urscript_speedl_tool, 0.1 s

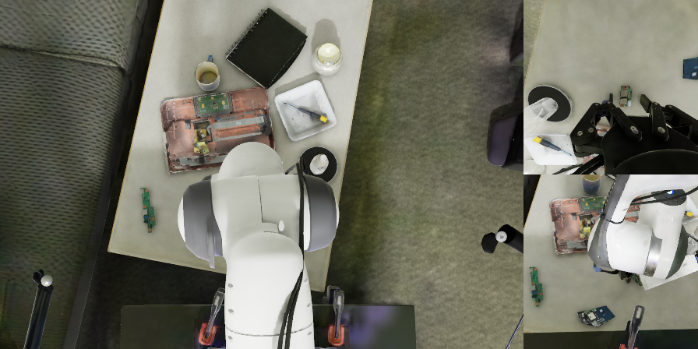R -15 1456 153, 0 100 0, -94 0 -34, 64. Camera 1470, 0 99 15, 100 0 0

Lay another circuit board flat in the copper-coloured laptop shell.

speedl(in_tool([0.000, 0.000, 0.000, 0.00, 0.00, 0.00]), a=5)
rq_move(68)
